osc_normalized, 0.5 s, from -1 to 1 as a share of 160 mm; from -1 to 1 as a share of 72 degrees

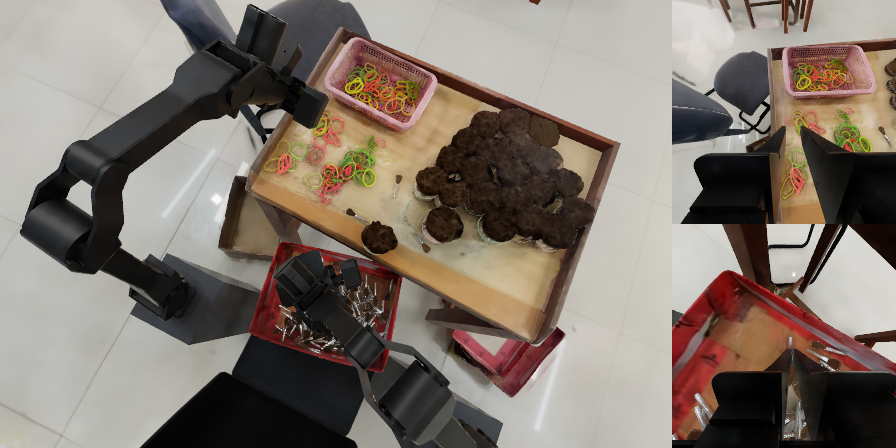R 185 78 37, 39 23 -89, 66 -74 10, 2. L 450 259 307, 59 -8 -80, -12 -99 1, 17. Camera 106 10 921, 22 9 -97, 44 -90 1

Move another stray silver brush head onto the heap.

[-0.184, -0.459, 0.049, -0.002, 0.008, 0.388, 1.00, 0.000, 0.000, 0.000, 0.000, 0.000, 0.000, 0.60]
